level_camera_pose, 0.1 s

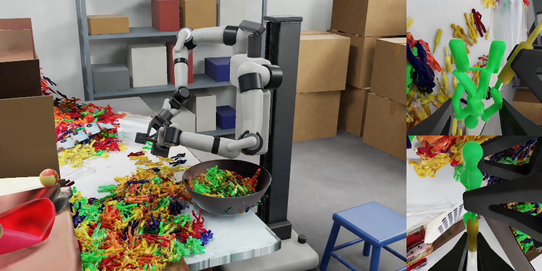R -227 653 1773, -56 58 -59, 33 -50 -80, 8. L -191 693 1756, -33 49 81, 18 -81 56, 41. Camera 836, 0 34 94, 100 0 0
R443663693444558441533450420008 L452673689467549581518419556041

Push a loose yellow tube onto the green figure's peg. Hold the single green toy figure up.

R446665693445559441533450420002 L452673689467549581518419556035
